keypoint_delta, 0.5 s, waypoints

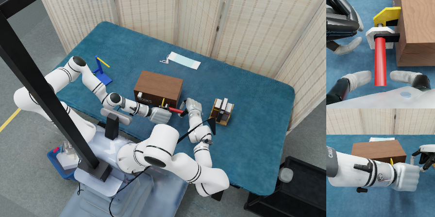R 98 1077 646, -63 76 15, 28 5 96, 28, tips -2 94 122, -15 119 150, -15 87 76, -34 78 72, -51 80 66. L -4 1098 630, 1 88 47, 89 20 -40, 14, tips 1 95 118, 21 113 147, 21 87 84, 37 78 73, 54 80 67. Camera 1155, 1 85 53, 100 -1 0

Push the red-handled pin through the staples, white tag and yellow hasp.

R529438493491499469509503529t499496506i500508502r500500500 L500419523540509472485507498t502496507i500508503r500500500
